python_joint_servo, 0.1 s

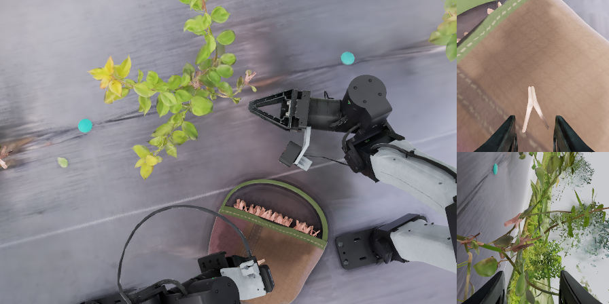R joints 12 86 27 49 -56 -108, 307 -100 155, 36 93 -11, -12 16 98, 40. L joints -85 74 29 -1 0 0, 28 -17 63, 6 -69 -72, -100 -9 0, 29. Camera 135 -2 828, 16 -4 -99, -24 -97 0
right.servo_j([0.216, 1.504, 0.471, 0.852, -0.977, -1.888])
right.gripper.move(0.040)
left.servo_j([-1.491, 1.286, 0.501, -0.023, 0.000, 0.001])
left.gripper.move(0.029)

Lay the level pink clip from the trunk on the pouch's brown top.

left.servo_j([-1.495, 1.166, 0.530, -0.169, -0.007, -0.002])
left.gripper.move(0.030)
